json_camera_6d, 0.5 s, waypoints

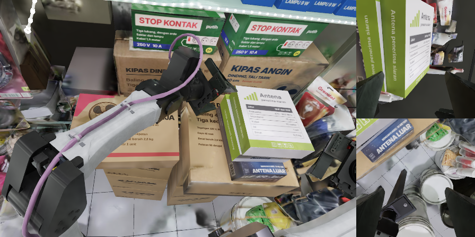R 351 144 448, 20 14 97, 83 51 -24, 86. L 129 -63 574, 72 -15 68, 53 -51 -67, 87. Camera 914, 15 -57 -81
{"right": {"position": [0.351, 0.144, 0.448], "rotation": [0.528, -0.849, 0.019, 0.826, 0.509, -0.242], "gripper": 0.086}, "left": {"position": [0.129, -0.063, 0.574], "rotation": [-0.447, -0.846, 0.291, 0.533, -0.513, -0.673], "gripper": 0.087}}

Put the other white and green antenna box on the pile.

{"right": {"position": [0.350, 0.145, 0.448], "rotation": [0.519, -0.855, 0.019, 0.831, 0.499, -0.247], "gripper": 0.087}, "left": {"position": [0.107, -0.072, 0.561], "rotation": [-0.441, -0.847, 0.296, 0.537, -0.513, -0.670], "gripper": 0.087}}
